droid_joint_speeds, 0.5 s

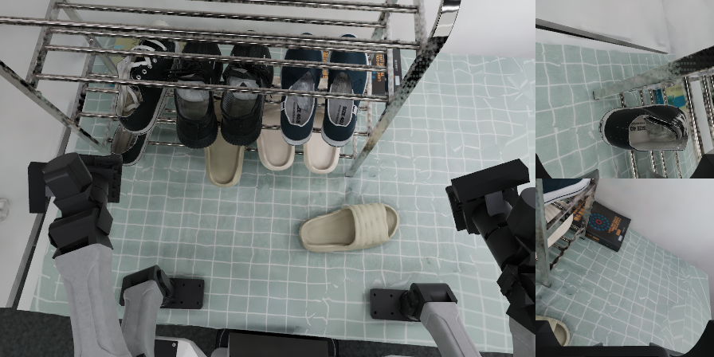R joints 3 44 67 -59 4 -27, 204 -323 282, 81 -3 -59, 26 -88 40, 49. L joints 23 50 46 -38 -5 -62, 257 386 185, 65 37 -67, 76 -19 63, 50. Camera 23 48 915, 30 1 -96, 5 -100 0

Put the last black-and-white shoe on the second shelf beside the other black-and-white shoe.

[0.00, 0.00, 0.00, 0.00, 0.00, 0.00, 0.34, 0.12, 0.34, -0.15, 0.53, 0.12, 0.13, 0.33]
